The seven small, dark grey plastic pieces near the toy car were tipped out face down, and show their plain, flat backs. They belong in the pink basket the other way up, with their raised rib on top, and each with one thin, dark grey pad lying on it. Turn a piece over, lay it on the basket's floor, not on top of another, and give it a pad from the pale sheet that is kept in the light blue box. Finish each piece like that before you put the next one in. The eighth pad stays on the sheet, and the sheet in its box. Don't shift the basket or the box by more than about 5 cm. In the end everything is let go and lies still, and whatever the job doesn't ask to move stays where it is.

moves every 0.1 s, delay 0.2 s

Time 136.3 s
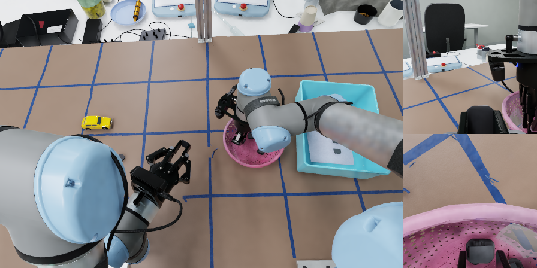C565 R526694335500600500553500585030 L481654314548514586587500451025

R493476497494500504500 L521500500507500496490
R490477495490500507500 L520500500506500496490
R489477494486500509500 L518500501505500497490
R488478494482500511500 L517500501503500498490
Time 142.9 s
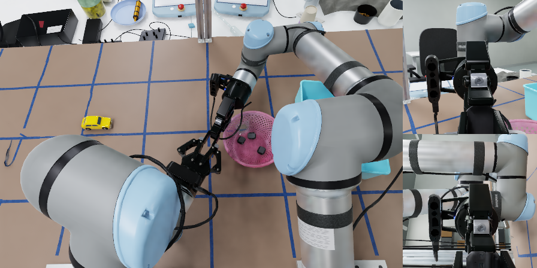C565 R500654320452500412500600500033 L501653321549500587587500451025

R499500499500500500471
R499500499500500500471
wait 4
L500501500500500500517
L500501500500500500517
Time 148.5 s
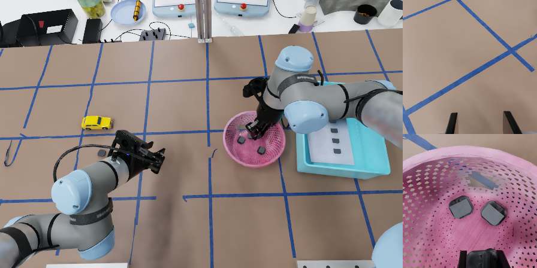C565 R538684332489599488585515550030 L457672319536572559585502447042

R506512502507503493490 L485505502493501505500
R505512502506502495490 L486505502493501505500
R504511502505502496490 L487505502493501504500
R504511502504501496490 L488504502494501504500
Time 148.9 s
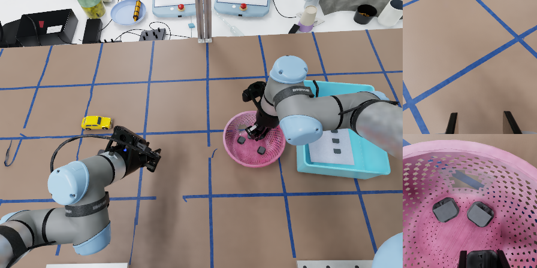C565 R540687333496600496588505548030 L453673319533577554584502446042

R503511501502501497490 L489504501495500504500
R502510501 L490503501495500503500
R501510500 L491503501495500503500
R500509500 L491503502496500503500
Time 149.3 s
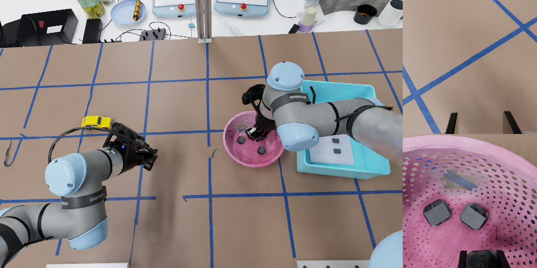C565 R541689333499600499588501547030 L450674319530581550584502446042

R500509500 L492503502496501503500
R500508500 L493502502497501503500
R500507501 L494502502497501502500
R500506501 L494501502
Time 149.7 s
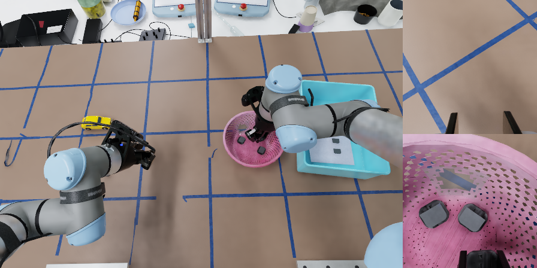C565 R541692333500600499589500547030 L448675319528584547584502446042

R500505501 L495501502498500501500
R500505500 L495501502498500501500
R500505500 L495501502
R500505500 L495501501498500502500
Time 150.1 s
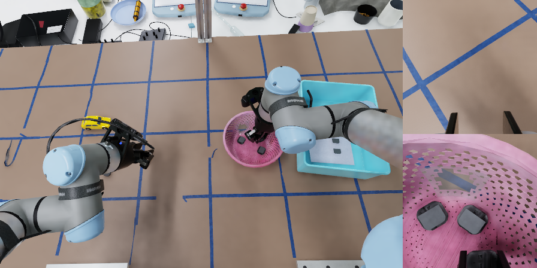C565 R541693333500600499589500547030 L447676320527585544584502445042

R500505500 L495501501
R500504500 L496501501498500502500
R500504500 L496501502
R500504500 L496501502498500502500
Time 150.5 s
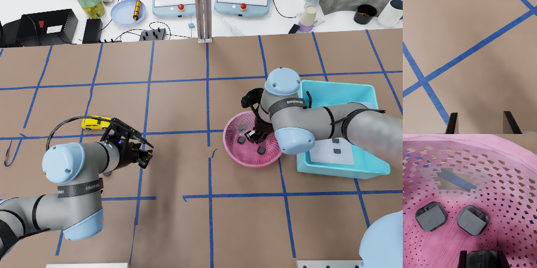C565 R541694333500600499589500547030 L446676320526586543584502445042

R500505501 L496501502
R500505501 L496501502498501502500
R500505501 L496501501
R500503500 L497501501
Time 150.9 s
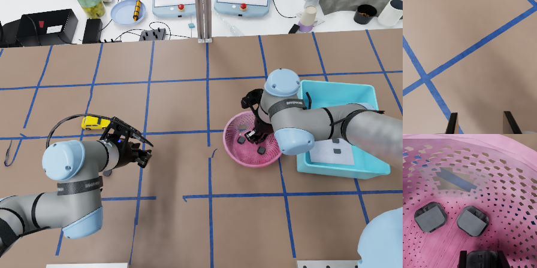C565 R541695333500600499589500547030 L445677320525587542584502446042

R500502500 L498500501
L499500501
L499499502
hold
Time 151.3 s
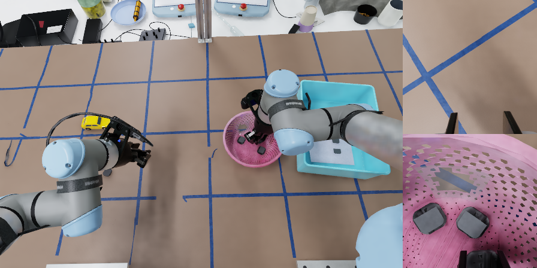C565 R541696333500600499589500547030 L445677320525588540583502445042

hold
hold
hold
hold
hold
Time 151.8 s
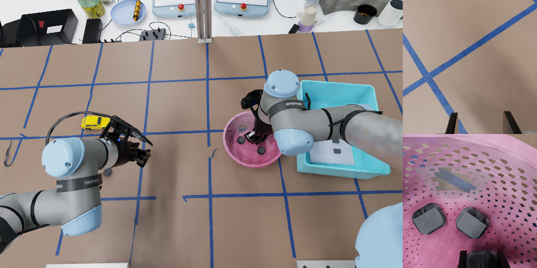C565 R541696333500600499589500546030 L444677320524588541583502445042

hold
R500501500 L495503499496500502500
R500502500 L489505500493500503500
R500503500 L484507500491500505500
R500503500 L480508500489500506500
R501503500 L478509501488501507500
R501504500 L477510501488501508500
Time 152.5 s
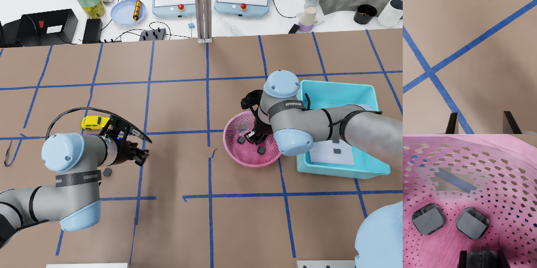C565 R541696333500600499589500546030 L442678320522590536583502445042

R501504500 L477510501488501508500
R501504500 L477511500488501508500
R500504500 L478511500488501508500
R500504500 L478512500488501507500
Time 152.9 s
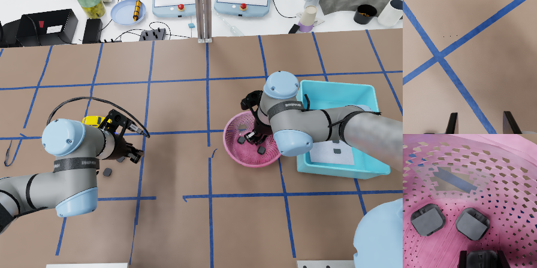C565 R541697333500600499589500546030 L437680321517595527583501444042

R500504500 L479513500488501507500
R501503500 L479513500488501507500
R501503500 L481513500488501507500
R501503500 L482513500489501507500
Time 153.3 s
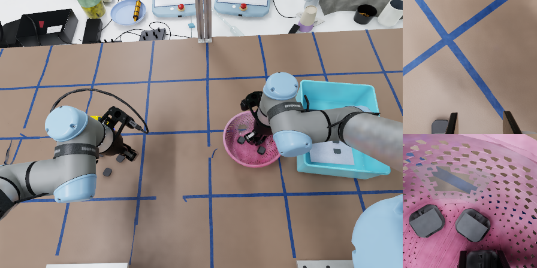C565 R541698333500600499589500546030 L431683321511598517582501443042

R501503500501500500514 L484513500491500506500
R500502500501500500505 L485512499492500505500
R500501500501500500505 L487512499494500504500
R500501500500500500505 L488511499494500503500
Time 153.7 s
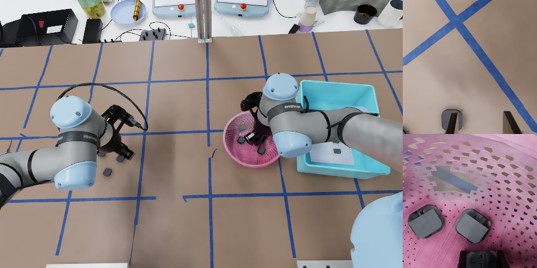C565 R541699333500600500589500546030 L427686321505600508582501443042

R500495500 L489510500495500503500
R500489500500500500495 L490510500496500502500
R501483500 L491509500497500502500
R502477502 L492509500
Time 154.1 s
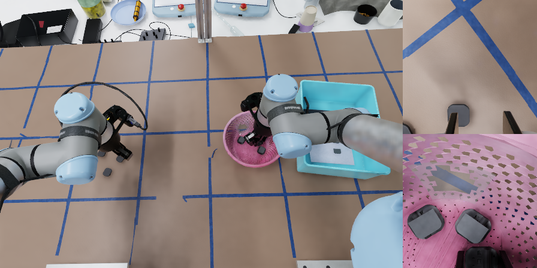C565 R541699333500600500589500546034 L424689321502600503582500443042

R503475502 L493508500
R505475503 L493508500499501501500
R507475504500501500500 L494507500
R509475504500502500500 L494507500
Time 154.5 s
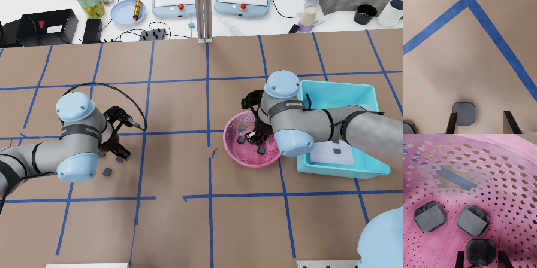C565 R541695333500600500589500546034 L422691321501600501582500443042

R510476505500504500500 L495506499
R511476505500505500500 L495506499
R512477505500506500500 L496506499
R513477505500507500500 L496505499
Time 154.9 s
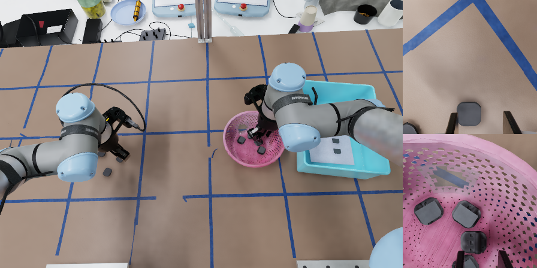C565 R543689334500600500589500545034 L420692321500600501581500442042

R513477505501508500500 L497505499
R513477506501508500500 L497505499
R513477506501508500500 L497504499
R512477506500508500500 L497504499
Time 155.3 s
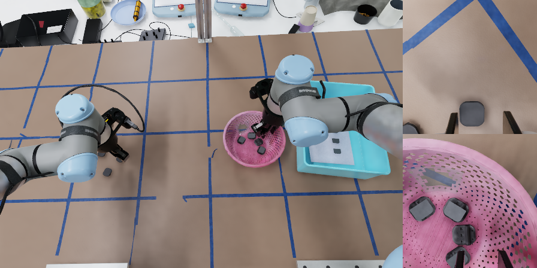C565 R546684335500600500592500540034 L419694321500600501581500442042

R512477505500508500500 L497504499
R512477505500509500500 L498504499
R513477505500509500500 L498504499
R513477505500509500500 L498504499
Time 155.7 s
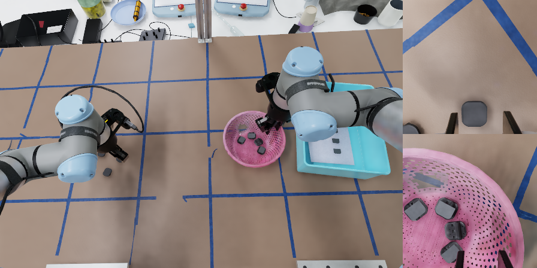C565 R549679336500600500594500534034 L419694321500600501581500442042

R513477505500508500500 L498504499
R513477505500508501500 L498504499
R512477505501508501500 L498503499
R512477505501508500500 L497503499
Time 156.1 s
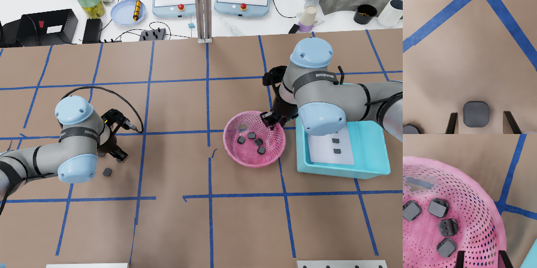C565 R552674337500600499596500527034 L418695321500600501581500442042

R512477505501508500500 L497503499
R512477505500509500500 L497504499
R513477505500509500500 L498504499
R513477505500509500500 L498504499
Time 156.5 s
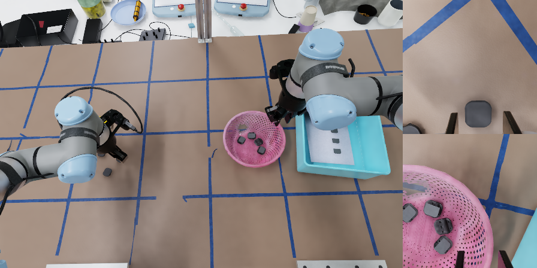C565 R555669338500600500598500521034 L418696321500600501581500442042

R513477505500508500500 L498503499
R513477505500508500500 L499502499
R513477505500508500500
R513477505500508500500
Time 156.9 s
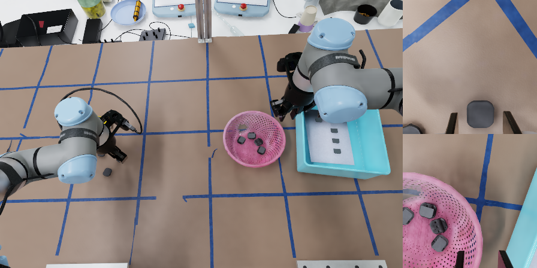C565 R558664339500600500599500514034 L417697321500600501581500442042

R513477505501508500500
R513476505501509500500
R512476505501509500500
R512477505500508500500
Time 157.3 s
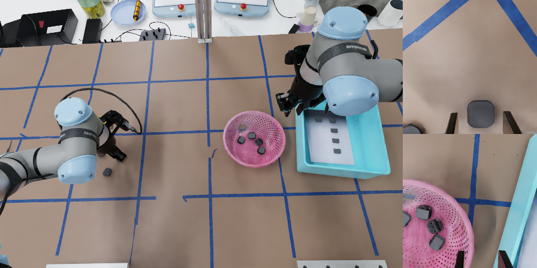C565 R561659340500600500600500507034 L417697321500600501581500442042

R509482504500506500500
R509483504500506500500
R508484503500506500500
R508485503500505501500
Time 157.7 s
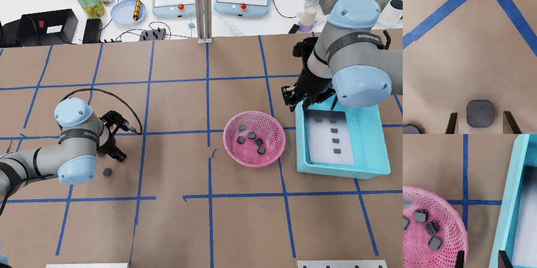C565 R563655341500600500600500501034 L417697320500600501581500442042

R508485503500505501500
R508486503500505501500
R507486503501504500500
R507487502501504500500
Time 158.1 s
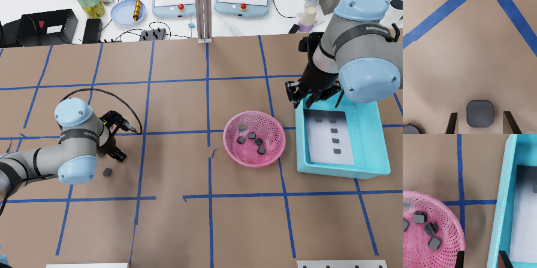C565 R565651342500600499600500497034 L417697320500600501581500442042

R506488502501503500500
R506489502
R505490502
R505490502500502500500
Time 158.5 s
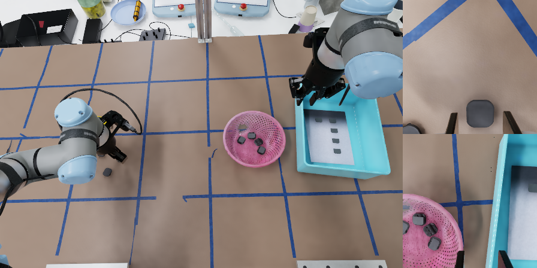C565 R567649342500600500600500494034 L417697320500600501581500442042

R504491502
R504491502
R504492501
R504493501
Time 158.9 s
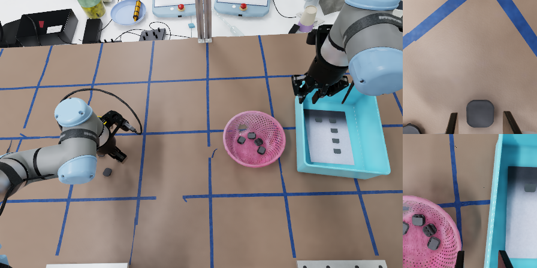C565 R568647342500600500600500492034 L417697320500600501581500442042

R503493501
R503494501
R503494501
R503494501
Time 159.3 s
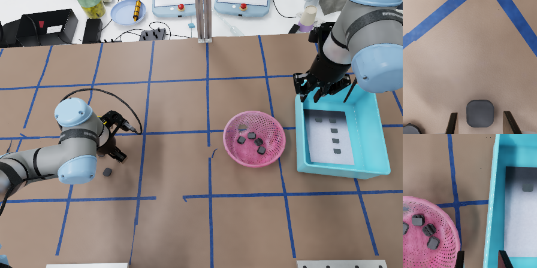C565 R568646343500600500600500492034 L417697320500600501581500442042

R503494501
R503494501
R503494501
R503494501500501500500
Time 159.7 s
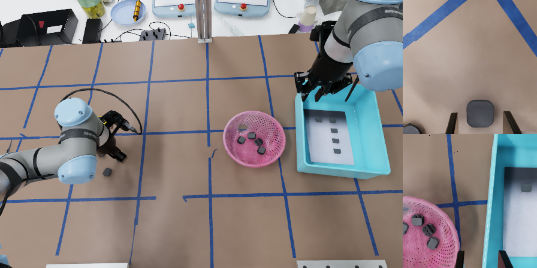C565 R569645343500600500600500492034 L417697321500600501581500442042

R503494501
R503494501
R502494501
R502495501
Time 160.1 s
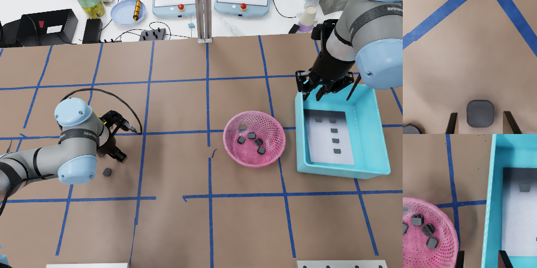C565 R569644343500600500600500491034 L417697321500600501581500442042

R502496501
R501497500
R501497500
R501498500
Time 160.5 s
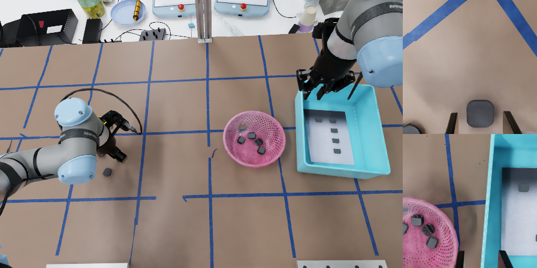C565 R570643343500600499600500491034 L417697321500600501581500442042

hold
hold
hold
hold
hold
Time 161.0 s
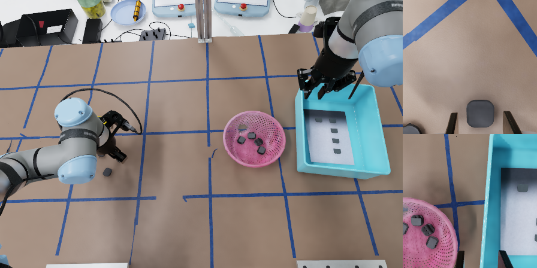C565 R570643343500600500600500491034 L417697321500600501581500442042

R503508504
R514527512
R529556523
R545588530
R559613532
R550595524
R554603518
